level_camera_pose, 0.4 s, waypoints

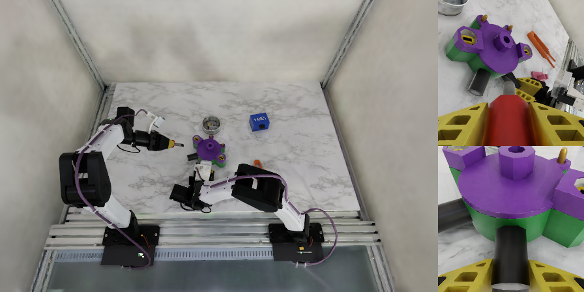R -46 918 421, 12 43 89, 99 0 -13, 26. L -178 794 480, 87 48 13, 45 -65 -61, 30. Camera 943, 1 86 51, 100 -1 0
R488730355512543589599500487026 L455698370587548513545435439030

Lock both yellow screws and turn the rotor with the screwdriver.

R488729355512543589599500487000 L458697374580559510560422484000
